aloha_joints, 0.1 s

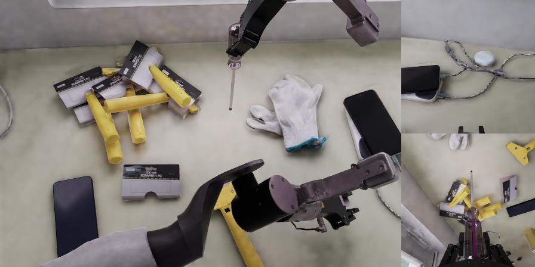R joints 120 22 -124 -70 -104 -47 -54, 510 -55 294, 7 34 -94, -95 32 4, 29. L joints -34 2 72 -88 -26 49 -11, 302 -255 60, 13 -73 -67, -98 -18 1, 26. Camera 115 30 837, 41 -3 -91, -7 -100 0
[-0.597, 0.038, 1.249, -1.542, -0.457, 0.851, -0.191, 0.36, 2.099, 0.387, -2.170, -1.224, -1.810, -0.816, -0.943, 0.41]

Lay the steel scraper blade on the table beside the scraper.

[-0.597, 0.009, 1.272, -1.493, -0.447, 0.818, -0.195, 0.32, 2.099, 0.387, -2.170, -1.224, -1.810, -0.816, -0.943, 0.00]
